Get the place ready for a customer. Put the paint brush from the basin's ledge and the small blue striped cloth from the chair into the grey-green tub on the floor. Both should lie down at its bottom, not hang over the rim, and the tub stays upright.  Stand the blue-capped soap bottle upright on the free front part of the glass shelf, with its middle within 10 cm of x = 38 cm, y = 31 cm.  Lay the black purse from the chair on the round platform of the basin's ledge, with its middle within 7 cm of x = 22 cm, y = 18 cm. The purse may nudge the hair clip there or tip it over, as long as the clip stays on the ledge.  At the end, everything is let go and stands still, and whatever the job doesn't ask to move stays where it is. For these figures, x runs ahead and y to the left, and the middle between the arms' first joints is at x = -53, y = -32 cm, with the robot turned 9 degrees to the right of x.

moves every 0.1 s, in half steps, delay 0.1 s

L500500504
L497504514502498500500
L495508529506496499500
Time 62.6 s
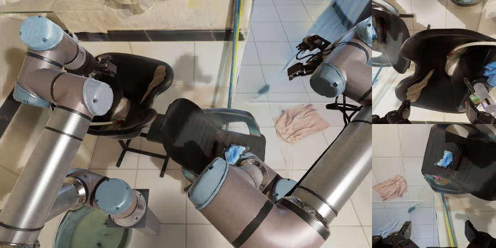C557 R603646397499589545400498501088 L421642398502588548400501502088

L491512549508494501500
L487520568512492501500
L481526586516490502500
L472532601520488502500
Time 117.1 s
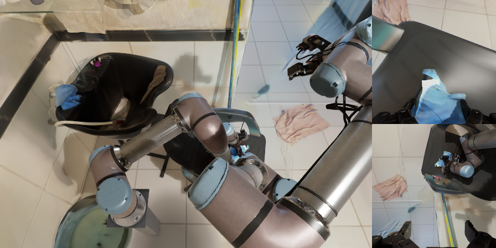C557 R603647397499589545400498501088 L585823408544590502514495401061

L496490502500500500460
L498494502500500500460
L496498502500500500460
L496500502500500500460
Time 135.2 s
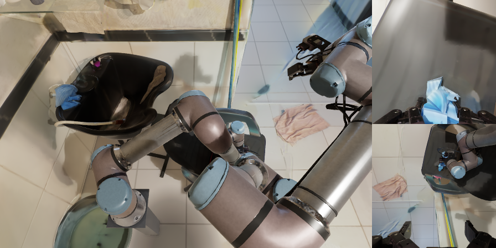C557 R603647397499589545400498501088 L577826396514598486401513489048

L494504497
L494504497
L494504497
L494504497
L494504497
L494504497
L494504497
L494504497
L494504497
L494504497
L492504497
L492504497
L492490499
L490476501
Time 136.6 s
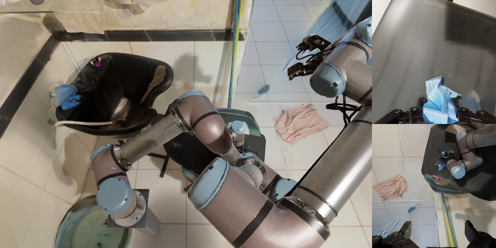C557 R603647397499589545400498501088 L577826395514598486401513489046

L486444505496500500490
L485414512496500498460
L484382518494500497460
L484360522492500497460
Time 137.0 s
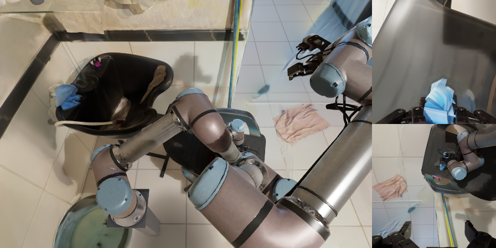C557 R603647397499589545400498501088 L575819396514598485401512489039

L482346522492500497462
L482338524491498495463
L480334524491498495463
L480334524491498495490
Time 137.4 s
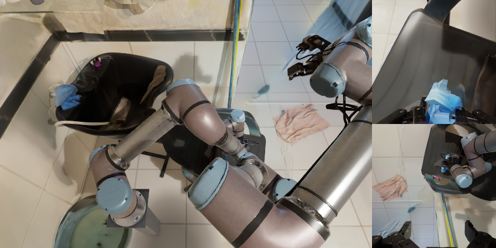C557 R603647397499589545400498501088 L574801399516597481402514488037

L484372518494500497490
L487412511
L493448507
L494472503
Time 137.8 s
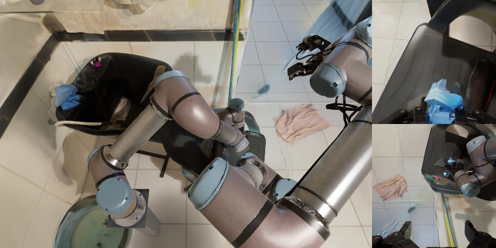C557 R603647397499589545400498501088 L572787401517596479402515488037

L496484502
L496492502
L498494502
hold
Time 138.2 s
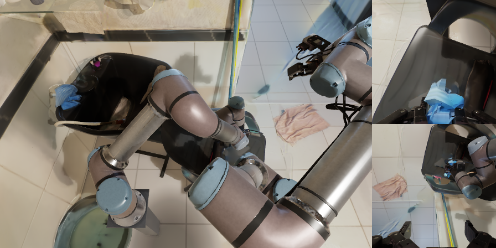C557 R603647397499589545400498501088 L572785401517596479402515488036

hold
hold
hold
hold
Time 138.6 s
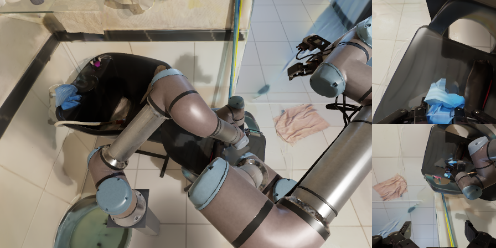C557 R603647397499589545400498501088 L572785401517596479402515488036

hold
hold
hold
hold
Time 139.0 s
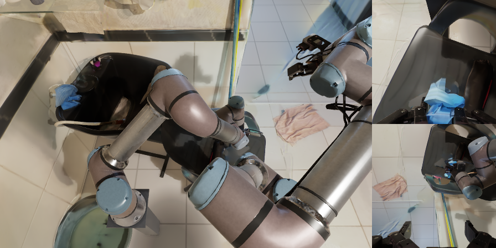C557 R603647397499589545400498501088 L572785401517596479402515488035

hold
hold
hold
hold
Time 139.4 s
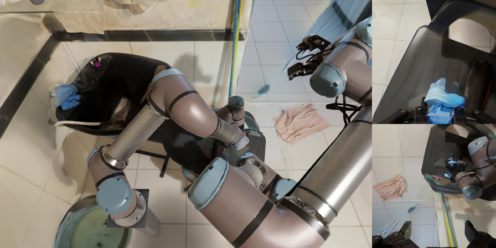C557 R603647397499589545400498501088 L572785401517596479402515488035

hold
hold
hold
hold
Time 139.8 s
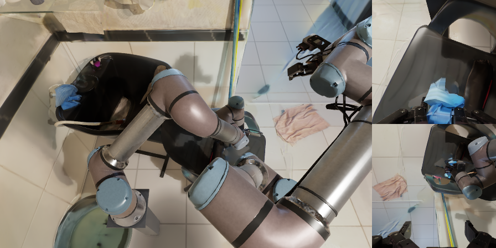C557 R603647397499589545400498501088 L572785401517596479402515488035

hold
hold
hold
hold
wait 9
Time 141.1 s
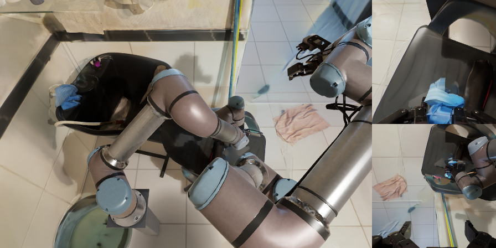C557 R603647397499589545400498501088 L572785401517596479402515488035

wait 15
L484472498500498500490
L470442497500496500490
L445402495500492502490
L429372495500490502490
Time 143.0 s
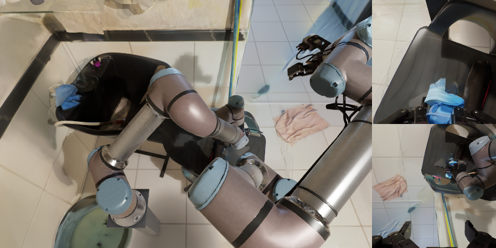C557 R603647397499589545400498501088 L570780401517596479402515487034

L417350494500488504490
L409338493500486504490
L427374493500490504490
L425372493500490504490
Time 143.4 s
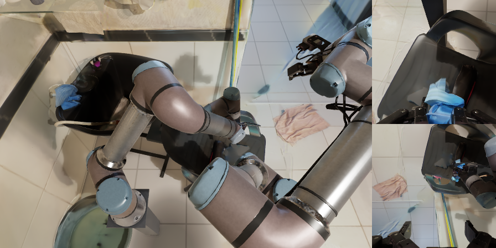C557 R603647397499589545400498501088 L561762400517596480403514483034

L425368493498490502490
L417354494498488502490
L411340493498488504490
L429376493500490502490
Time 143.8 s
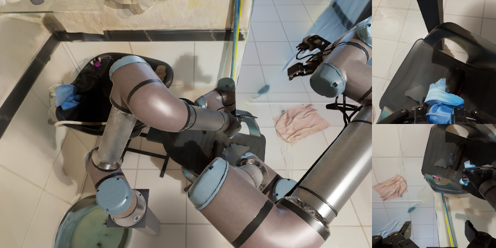C557 R603647397499589545400498501088 L552746399517597480403513478034

L425372493500490504490
L421370492500490504490
L409358491500488504490
L397348490500488504490
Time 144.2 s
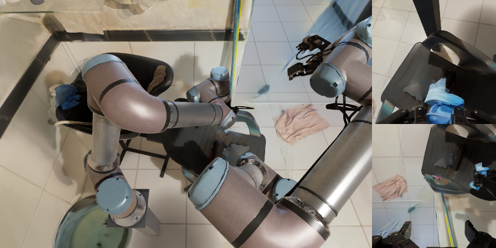C557 R603647397499589545400498501088 L543729399517597481404511474034

L417384492500490502490
L409384491500492502490
L400384490500492504490
L384376490500492504490
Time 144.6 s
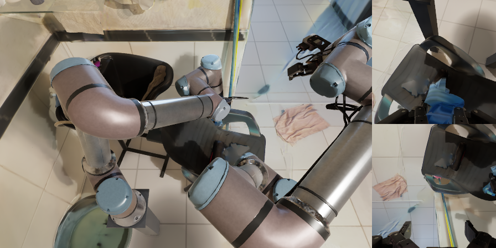C557 R603647397499589545400498501088 L532714398516597482405511471034

L370370489500492504490
L397400490500494504490
L390402489500494504490
L382404488500494504490
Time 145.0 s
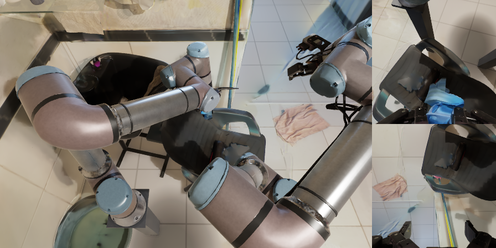C557 R603647397499589545400498501088 L518699396515597483406509468034

L366398485500494504490
L352392485500494504490
L384416488
L378418488
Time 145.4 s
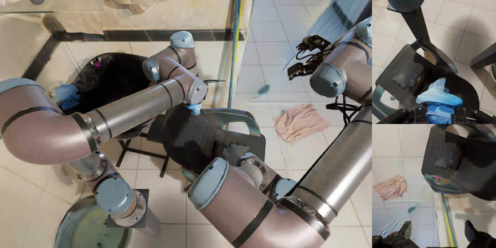C557 R603647397499589545400498501088 L502687395514598483406508466034

L372418487500496504490
L356410484500494504490
L343404482500494504490
L378424484
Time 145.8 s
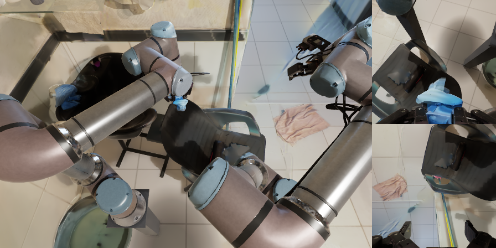C557 R603647397499589545400498501088 L487677393513598484407506464034

L375422480
L371420477500496504490
L358412472
L346404465502496504490
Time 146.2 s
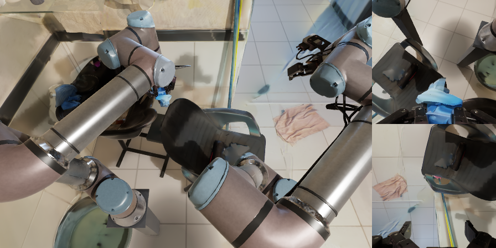C557 R603647397499589545400498501088 L471668391512598484408505462034

L381424472
L378422466
L374420462500496504490
L361410456
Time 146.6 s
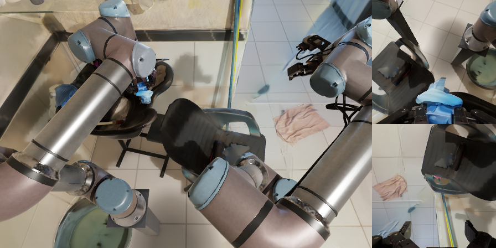C557 R603647397499589545400498501088 L455658387511598485408505461034

L350404451500496504490
L383424459
L381422456
L377420454500496502490
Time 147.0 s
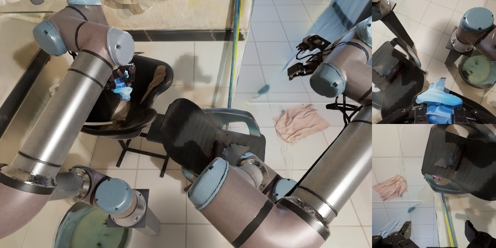C557 R603647397499589545400498501088 L439647382510598485408503460034

L364412449
L354404444500496504490
L385426455
L383424454500496504490
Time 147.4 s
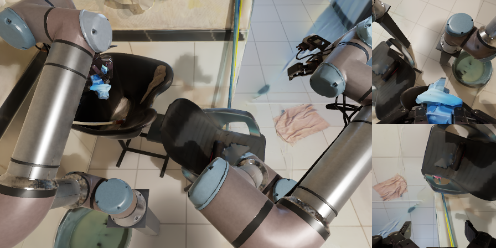C557 R603647397499589545400498501088 L423637376509599486409502459034

L379420452
L364412447500496504490
L354404444
L385426455
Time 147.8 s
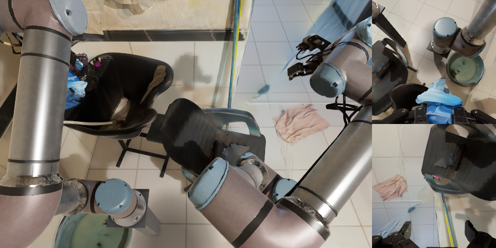C557 R603647397499589545400498501088 L408627370508599486410501457034

L381424454500496502490
L377420452
L402438462
L429454473
